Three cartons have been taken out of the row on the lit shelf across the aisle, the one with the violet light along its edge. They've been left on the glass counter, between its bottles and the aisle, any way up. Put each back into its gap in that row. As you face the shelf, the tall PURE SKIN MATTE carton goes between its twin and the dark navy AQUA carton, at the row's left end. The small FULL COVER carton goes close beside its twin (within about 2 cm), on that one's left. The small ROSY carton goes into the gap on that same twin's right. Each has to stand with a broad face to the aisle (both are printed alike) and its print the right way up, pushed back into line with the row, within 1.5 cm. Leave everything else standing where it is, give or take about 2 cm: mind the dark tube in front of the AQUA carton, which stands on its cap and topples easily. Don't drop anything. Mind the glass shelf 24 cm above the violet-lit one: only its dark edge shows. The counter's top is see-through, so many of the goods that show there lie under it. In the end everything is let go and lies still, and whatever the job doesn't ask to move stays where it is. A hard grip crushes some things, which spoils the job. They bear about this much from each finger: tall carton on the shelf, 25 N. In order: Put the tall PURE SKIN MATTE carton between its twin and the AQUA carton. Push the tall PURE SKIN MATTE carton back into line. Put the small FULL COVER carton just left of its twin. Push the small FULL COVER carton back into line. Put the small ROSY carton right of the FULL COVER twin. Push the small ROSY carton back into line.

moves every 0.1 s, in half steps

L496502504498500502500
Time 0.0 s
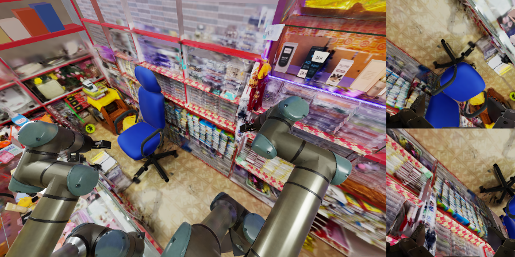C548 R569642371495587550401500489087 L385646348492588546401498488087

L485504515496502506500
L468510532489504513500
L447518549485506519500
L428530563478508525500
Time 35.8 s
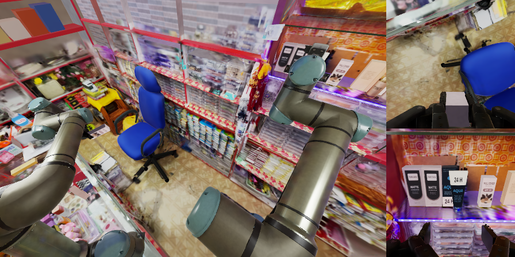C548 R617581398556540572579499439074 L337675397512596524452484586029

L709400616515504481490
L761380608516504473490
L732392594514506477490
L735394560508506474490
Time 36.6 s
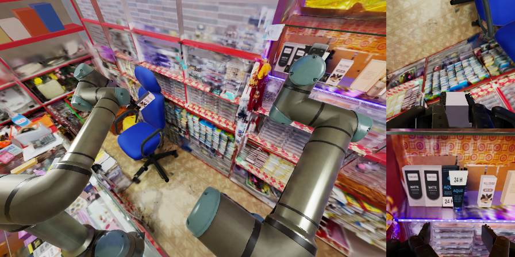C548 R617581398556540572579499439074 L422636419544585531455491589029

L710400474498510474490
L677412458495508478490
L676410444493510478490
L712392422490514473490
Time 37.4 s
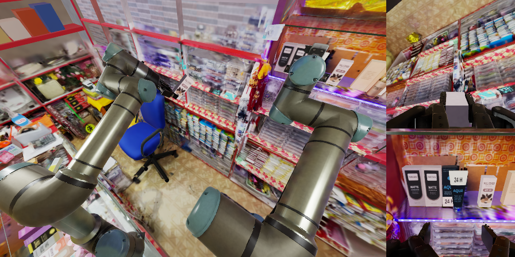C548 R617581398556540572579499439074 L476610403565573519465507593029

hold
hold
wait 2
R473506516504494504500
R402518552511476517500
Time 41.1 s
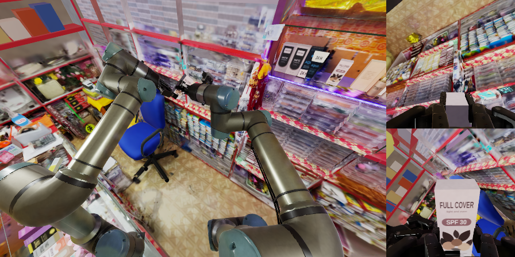C548 R480602406440534573565574519046 L475610403565573519465507593029

hold
hold
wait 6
L502498500500500498528
L502498500500500498528
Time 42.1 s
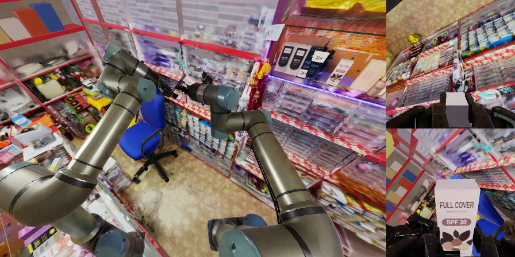C548 R480602405440534573565574519046 L476609403566573519465507593033

L502500498500500500528
L498502498500498502519
L500502498500500500507
hold
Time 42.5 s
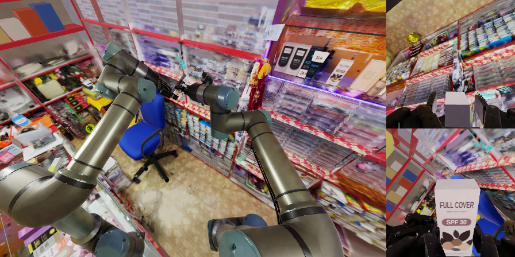C548 R480602405440534573564574519046 L476609403566573519465507593057

hold
hold
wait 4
L480478495
L461456489
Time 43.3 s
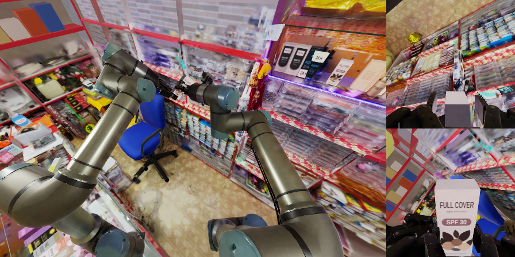C548 R480602405440534573564574519046 L474608402566573519465507593057

L445438484
L447436484
L467458490
L486482495
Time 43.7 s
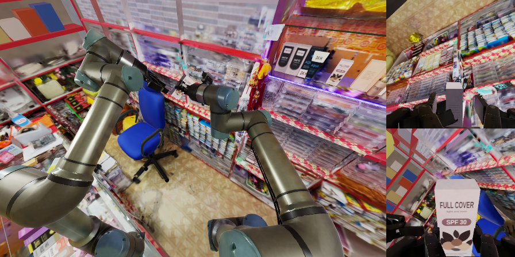C548 R480602405440534573564574519046 L466598400566573519465507593057

hold
hold
L500496498
L500496498
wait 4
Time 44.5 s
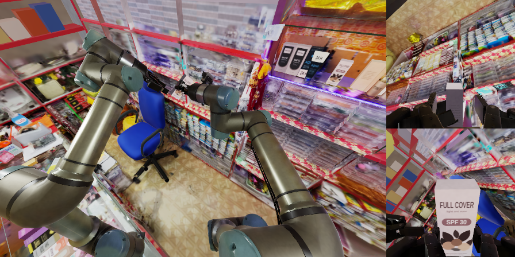C548 R480602405440534573564574519046 L466599400566573519465507593057

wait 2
R515500509500502498490
R556496530505510492490
R618490558509522485490
R681482578514534477490
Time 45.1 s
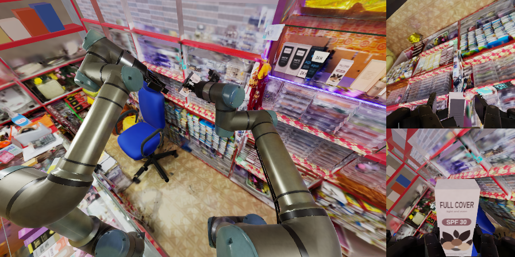C548 R494601412449535578570569515046 L466598400566573519465507593057

R737478584514542469490
R784476575513548461490
R821474552509554455490
R713482524506536470490
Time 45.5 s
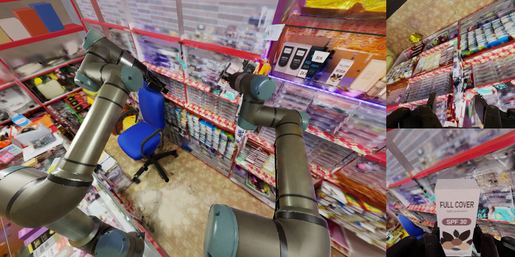C548 R544598424483537591587550496046 L466598400566573519465507593057

R720480501502538468490
R756478477498542464490
R726482477496538468490
R712482452494536470490
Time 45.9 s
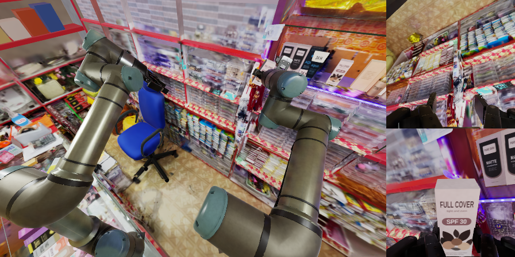C548 R584595421512538592591532475046 L466598400566573519465507593057

R727480427490540467490
R697482433492536471490
R666482423490532475490
R664482409486532475490
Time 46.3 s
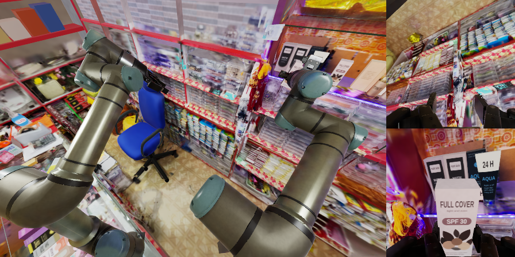C548 R619592408539539583587513453046 L466598400566573519465507593057

R698480381482538473490
R639486403485528481490
R583490435491518487490
R534494472494508494490
